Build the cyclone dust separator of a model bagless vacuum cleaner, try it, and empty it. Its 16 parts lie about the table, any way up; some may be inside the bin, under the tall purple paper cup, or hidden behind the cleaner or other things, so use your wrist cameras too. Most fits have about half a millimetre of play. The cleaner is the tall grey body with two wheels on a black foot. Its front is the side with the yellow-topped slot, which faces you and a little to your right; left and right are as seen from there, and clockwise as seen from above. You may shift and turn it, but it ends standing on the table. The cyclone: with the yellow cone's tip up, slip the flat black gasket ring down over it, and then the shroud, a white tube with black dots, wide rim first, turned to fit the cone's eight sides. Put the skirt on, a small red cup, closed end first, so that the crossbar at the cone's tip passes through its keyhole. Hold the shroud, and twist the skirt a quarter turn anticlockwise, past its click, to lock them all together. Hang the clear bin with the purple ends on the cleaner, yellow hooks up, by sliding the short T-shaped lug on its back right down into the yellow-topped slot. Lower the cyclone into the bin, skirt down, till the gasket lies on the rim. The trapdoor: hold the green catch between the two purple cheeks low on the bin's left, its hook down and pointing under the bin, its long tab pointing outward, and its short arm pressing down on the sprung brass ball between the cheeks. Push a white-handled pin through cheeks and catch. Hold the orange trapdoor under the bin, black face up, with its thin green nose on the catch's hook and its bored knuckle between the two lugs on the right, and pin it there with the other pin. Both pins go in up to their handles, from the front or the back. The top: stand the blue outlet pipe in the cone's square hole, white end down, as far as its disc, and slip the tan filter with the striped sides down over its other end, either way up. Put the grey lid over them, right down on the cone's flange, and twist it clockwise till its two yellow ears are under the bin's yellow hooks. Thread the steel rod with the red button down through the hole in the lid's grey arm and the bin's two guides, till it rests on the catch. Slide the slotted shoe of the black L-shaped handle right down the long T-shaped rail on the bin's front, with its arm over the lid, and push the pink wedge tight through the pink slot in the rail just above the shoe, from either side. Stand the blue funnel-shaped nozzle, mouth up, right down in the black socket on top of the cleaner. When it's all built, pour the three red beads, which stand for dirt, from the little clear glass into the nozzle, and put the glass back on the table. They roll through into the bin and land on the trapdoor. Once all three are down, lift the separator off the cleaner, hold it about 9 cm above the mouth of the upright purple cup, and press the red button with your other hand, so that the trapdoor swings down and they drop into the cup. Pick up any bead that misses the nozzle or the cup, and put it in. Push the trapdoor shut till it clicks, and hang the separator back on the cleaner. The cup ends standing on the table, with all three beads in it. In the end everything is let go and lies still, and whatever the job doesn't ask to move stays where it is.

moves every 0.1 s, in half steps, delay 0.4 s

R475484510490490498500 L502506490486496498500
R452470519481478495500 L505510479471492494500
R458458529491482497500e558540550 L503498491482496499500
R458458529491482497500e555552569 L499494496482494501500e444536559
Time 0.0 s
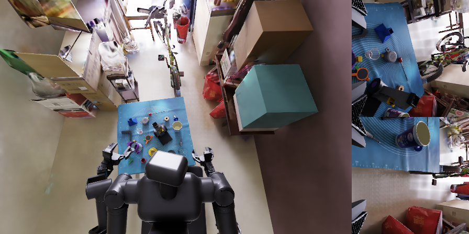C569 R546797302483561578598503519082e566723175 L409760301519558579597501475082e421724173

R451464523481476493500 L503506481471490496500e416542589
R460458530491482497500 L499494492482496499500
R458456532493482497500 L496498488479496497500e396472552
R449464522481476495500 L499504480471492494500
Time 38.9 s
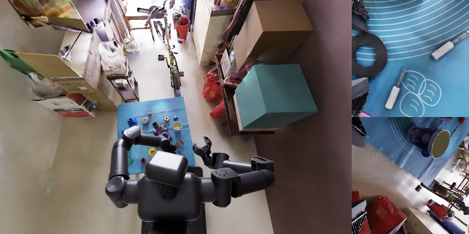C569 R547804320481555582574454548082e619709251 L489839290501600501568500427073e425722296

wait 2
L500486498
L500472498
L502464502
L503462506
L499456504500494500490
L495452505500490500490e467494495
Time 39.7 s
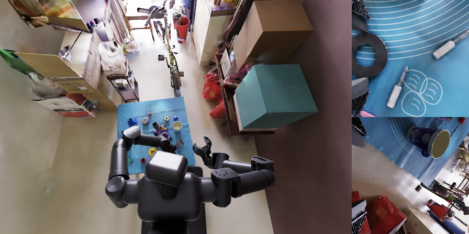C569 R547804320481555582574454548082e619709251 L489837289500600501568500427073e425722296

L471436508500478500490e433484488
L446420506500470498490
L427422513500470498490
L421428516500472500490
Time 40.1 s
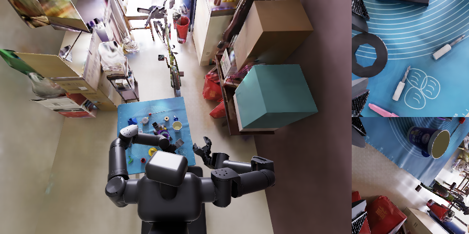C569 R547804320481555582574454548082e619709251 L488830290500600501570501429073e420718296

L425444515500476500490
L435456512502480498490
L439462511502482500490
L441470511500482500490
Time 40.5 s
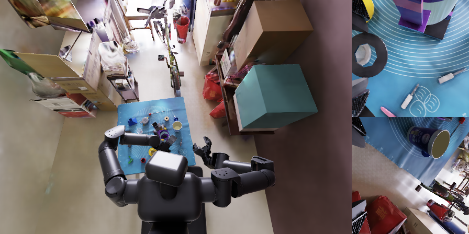C569 R547804320481555582574454548082e619709251 L476816291500600500583500443073e403713292

L445478512500482500490
L455484509500484500490
L467486507500488500490
L479490507500492500490
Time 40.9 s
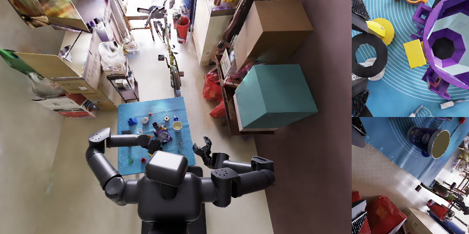C569 R547804320481555582574454548082e619709251 L462807292500600500590500456073e389707285

L485500506500490498490
L486506504500488498490
L486508504502488500490
L488508504502492500490
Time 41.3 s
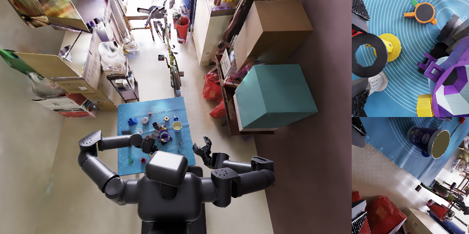C569 R547804320481555582574454548082e619709251 L453805293499600500594501465073e381703279

L492506499500494500490
L492504501500494500490
L492506501500494500490
L490506501500494500490
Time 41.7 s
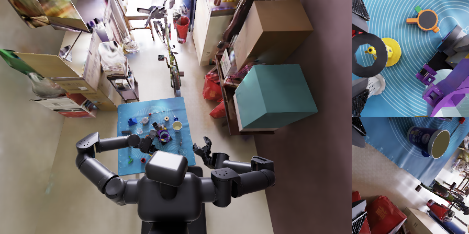C569 R547804320481555582574454548082e619709251 L450806294500600500596500472073e379703276

L492506501500494500490
L494502503
hold
hold
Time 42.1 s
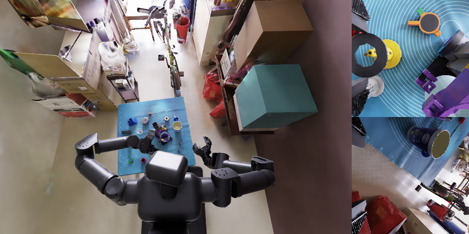C569 R547804320481555582574454548082e619709251 L449807294500600500597500476073e378703275

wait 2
L500508502
L500518502500498500490
L502534498
L501544496
L501552496
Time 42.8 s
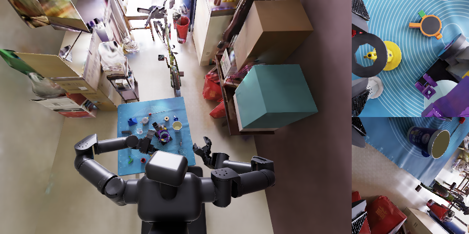C569 R547804320481555582574454548082e619709251 L448808294500600500598500479073e378703274

L500558498
L499556496
L499548496
L501530496
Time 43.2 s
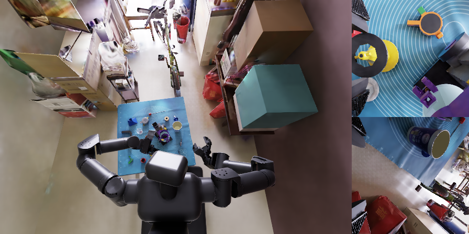C569 R547804320481555582574454548082e619709251 L448815295500600501598500479073e380706275

L502522498
L502522498
L502524498
L502520498
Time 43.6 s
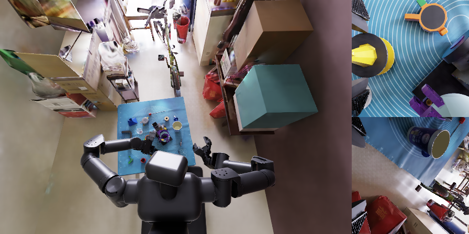C569 R547804320481555582574454548082e619709251 L448825295500600500598500480073e383710276

L502516498
L502510498
L502508498
L502508500
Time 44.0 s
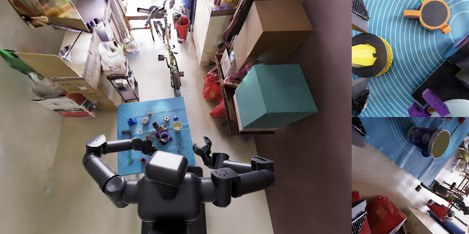C569 R547804320481555582574454548082e619709251 L448829295500600500598500480073e384712277

L502510500
L502512500
L502510498
L502506498
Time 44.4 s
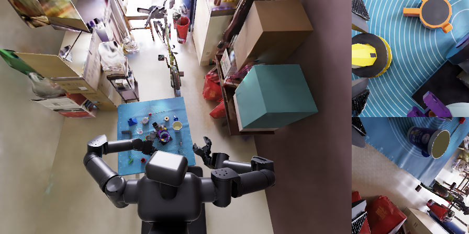C569 R547804320481555582574454548082e619709251 L448831294500600500598500480073e385713277

L504502499
hold
hold
hold
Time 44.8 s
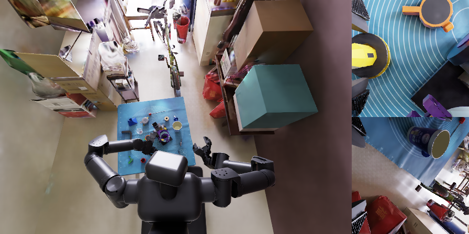C569 R547804320481555582574454548082e619709251 L448833294500600500598500480073e386714277

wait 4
L500500500500500502514
L500500500500500502510
L500500498498500500508
L500500498498500500505
hold
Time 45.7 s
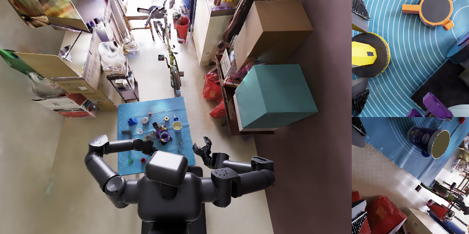C569 R547804320481555582574454548082e619709251 L448833295500600500598500479073e386714278

hold
hold
hold
hold
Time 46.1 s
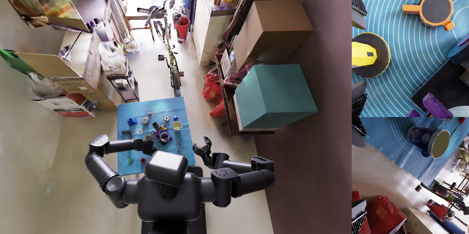C569 R547804320481555582574454548082e619709251 L448833294499600500598501480081e386714278

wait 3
L500486500
L500472500
L500456502
L501448504
L504444501506498497500
L506444497512496496500
L514440484520494497492
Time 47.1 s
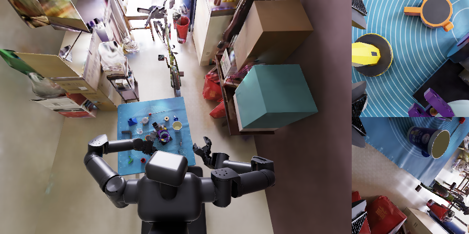C569 R547804320481555582574454548082e619709251 L448829294499600499598501479082e385713277

L522436472524492496492
L537454450521492495488
L542476441521492495491
L541488435518494495494
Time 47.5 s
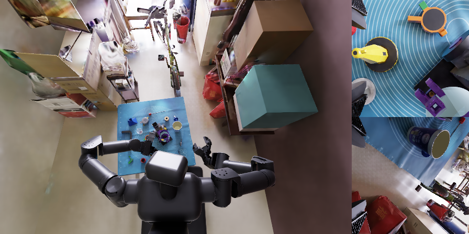C569 R547804320481555582574454548082e619709251 L449818294499600505598502481081e380709274

L541504433518494495493
L545516437519494495495
L541520435516494496500
L531532451514494498500
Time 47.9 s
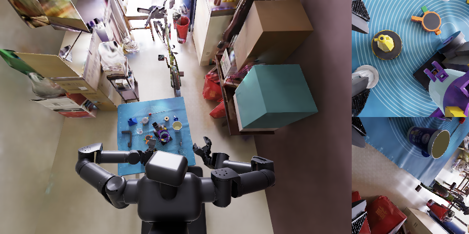C569 R547804320481555582574454548082e619709251 L455810287501597524599502487070e377712266

L523538466514496498500
L519536475512496498500
L513530480508496499500
L508524487506498499500
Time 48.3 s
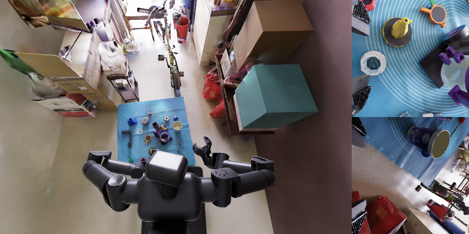C569 R547804320481555582574454548082e619709251 L463812277502592538600501492065e382723262

L503520493506498499500
L502518498
L502514498502498498500
L502510500504498497500e499508480
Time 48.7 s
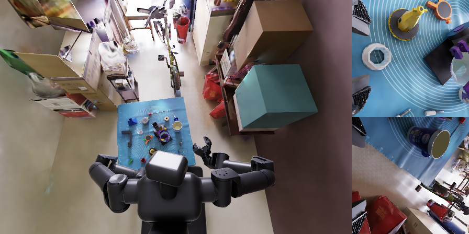C569 R547804320481555582574454548082e619709251 L467818273501589546600501495065e387731259

L502510500e501510478
L500512498502500500500
L500510500504500499500
L502506500
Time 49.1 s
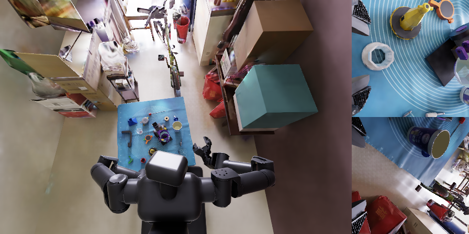C569 R547804320481555582574454548082e619709251 L467821273501588548600500496065e388734257

L504502497
L502500500
hold
hold
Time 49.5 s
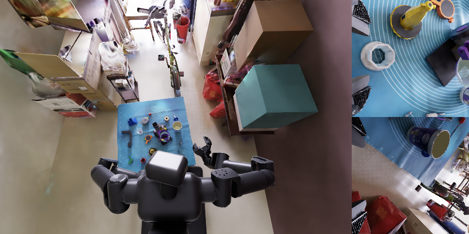C569 R547804320481555582574454548082e619709251 L467824273501587550600500496065e389735254

L501514508
L500526516
L500520512
L501516510
L501518510
L499518510
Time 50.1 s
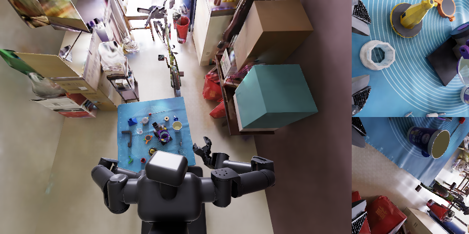C569 R547804320481555582574454548082e619709251 L467826274502586550600500496065e389736254

L501512508
L503510506498500500500
L503510506e501504490
L501508508e498504488
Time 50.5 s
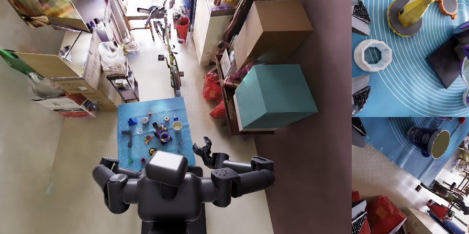C569 R547804320481555582574454548082e619709251 L467830276502586550600500496065e391736255

L498506502
L498506502
L499508504
L501510504
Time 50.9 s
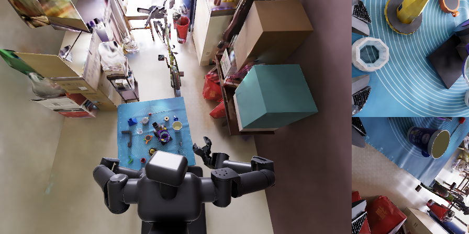C569 R547804320481555582574454548082e619709251 L468832278502587550600500496065e391737254

L500506502
hold
L502500500500500500460
L502500500500500500460
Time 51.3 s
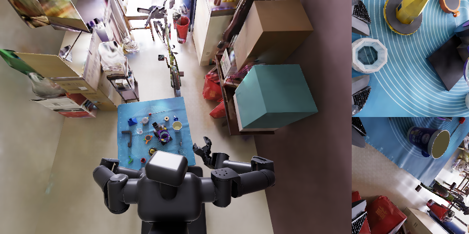C569 R547804320481555582574454548082e619709251 L467833279502587550600500496065e391737254

L502500500500500500460
L500500498500500500460
L500500498500500500461
L500500500500500500461
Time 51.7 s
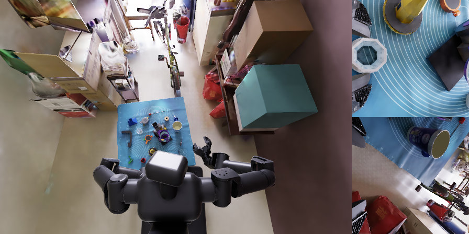C569 R547804320481555582574454548082e619709251 L467834279502587550600500496050e392738254

L500500500500500500461
hold
hold
hold
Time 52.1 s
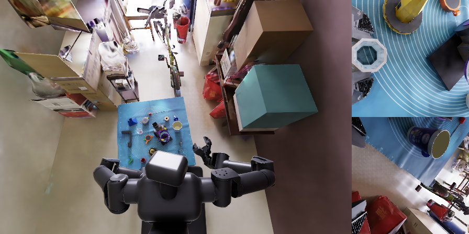C569 R547804320481555582574454548082e619709251 L468834279502587550600500496040e391738254

hold
L500484500
L500470500
L500462502
L498464502
L498458502
L496452503
L493436507
L488426512500498500490
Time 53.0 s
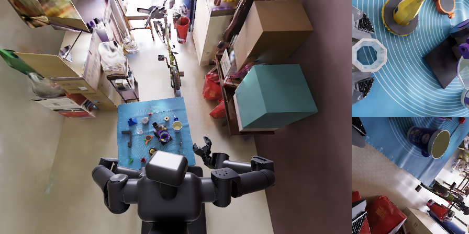C569 R547804320481555582574454548082e619709251 L468828279502587550600500496040e390736254

L477414524e459456494
L467404535e450442491
L451408550502496500490
L442416557
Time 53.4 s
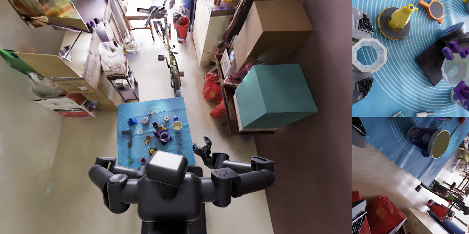C569 R547804320481555582574454548082e619709251 L466817279501587549600501496040e385731255

L445454555502496500490
L456486547
L465502534
L470502527500496500490
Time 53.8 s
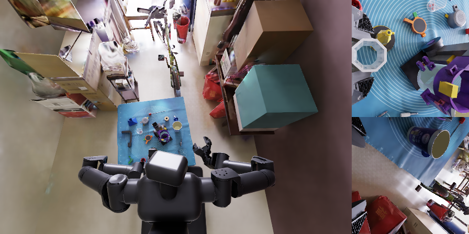C569 R547804320481555582574454548082e619709251 L459800286501587549600501498040e376720254

L480510515
L491516507
L496518503
L500516500
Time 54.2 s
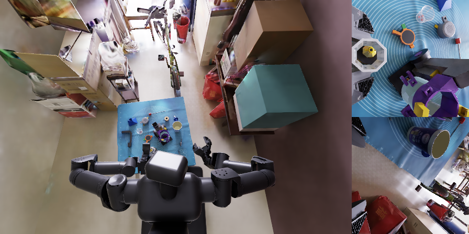C569 R547804320481555582574454548082e619709251 L450796294500587549600500499040e370711252

L500512500
L500512500
L500512500
L500510500
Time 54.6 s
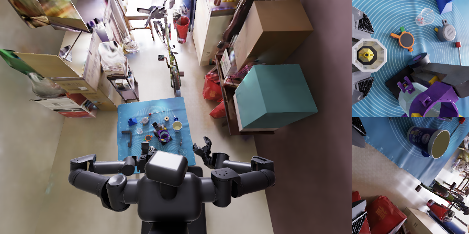C569 R547804320481555582574454548082e619709251 L448799296499587549600500501040e370710252

L500508500
L502506500
hold
hold
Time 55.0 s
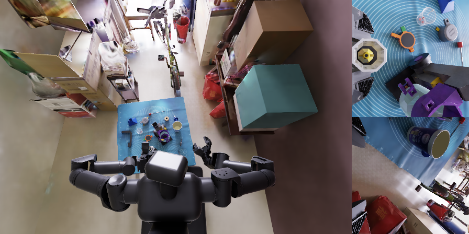C569 R547804320481555582574454548082e619709251 L448802296499587549600500501040e370711252

hold
hold
L500506498502498500490
L500514498
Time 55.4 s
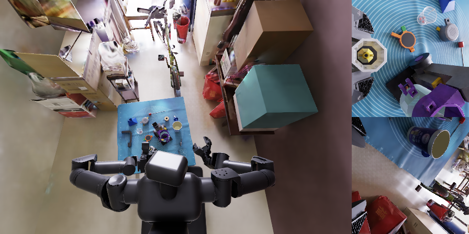C569 R547804320481555582574454548082e619709251 L448803296499587549600500501040e371712252

L499530494
L500538498
L500550498
L500556498
L499554496
L499546496
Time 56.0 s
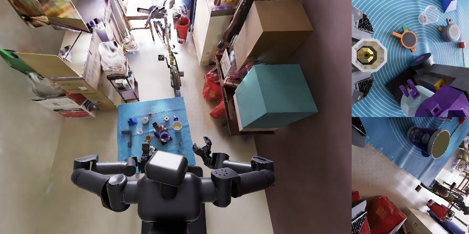C569 R547804320481555582574454548082e619709251 L448807296499587550600500502040e372714252

L500528498
L500518498
L500516500
L500520500
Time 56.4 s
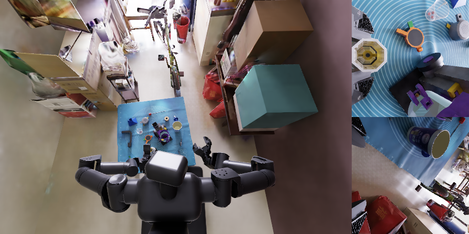C569 R547804320481555582574454548082e619709251 L448817296499587550600500502040e375718253

L500520500
L500518498
L500514498
L500512498
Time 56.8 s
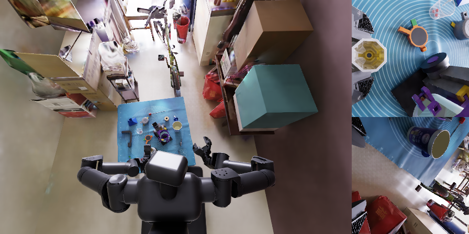C569 R547804320481555582574454548082e619709251 L448821296499587550600500502040e376721254

L500508500
L500508500
L502508500
L502510500
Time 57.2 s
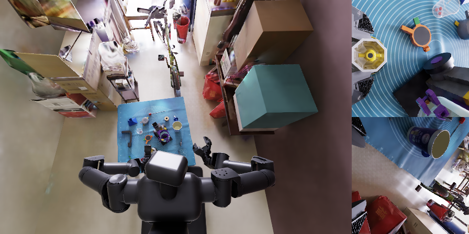C569 R547804320481555582574454548082e619709251 L448825295499587550600500502040e377722254

L500510500
L500506500
hold
hold
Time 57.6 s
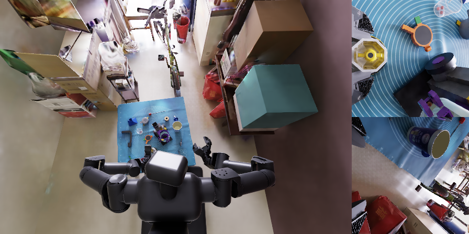C569 R547804320481555582574454548082e619709251 L448827295499587550600500502040e378723254

hold
hold
L500500500500498500514
L500500500500498500514
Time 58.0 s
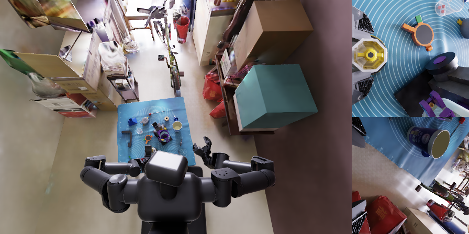C569 R547804320481555582574454548082e619709251 L448828296499587550600500502040e378724254

L500500500500500500512
L498500500500500500506
hold
hold
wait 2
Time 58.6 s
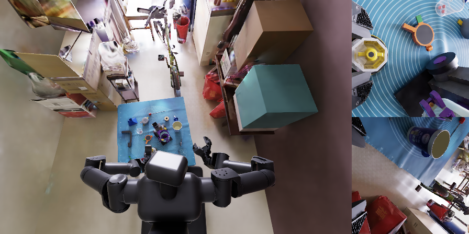C569 R547804320481555582574454548082e619709251 L448828295499587550600500502051e379724254

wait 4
L501488494
L500476486
L501464478
L500458474
L498458470504508499500
L491460467508514499500
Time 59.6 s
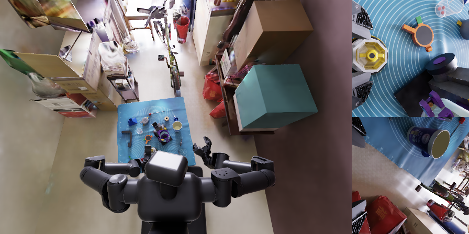C569 R547804320481555582574454548082e619709251 L448826295499587550600500502052e378723253

L471476454508518499505
L457490444508522497505
L456498446506518499500
L452506450508514499508
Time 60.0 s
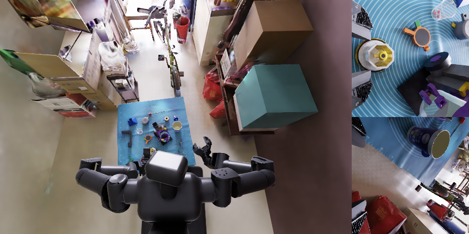C569 R547804320481555582574454548082e619709251 L448817290501585552600499499052e374718250

L449514453510516499507
L444518452506516501506
L454520460506514499500
L461522471506514499500
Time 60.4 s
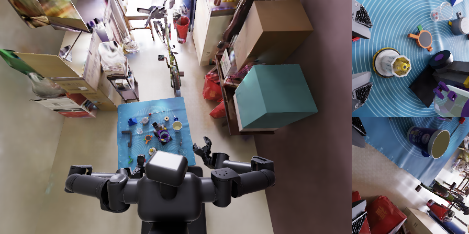C569 R547804320481555582574454548082e619709251 L441815281511581557599497485056e368709241

L466522473504512501500
L473516480504510499500
L484512486502506500500
L489514496504506499500
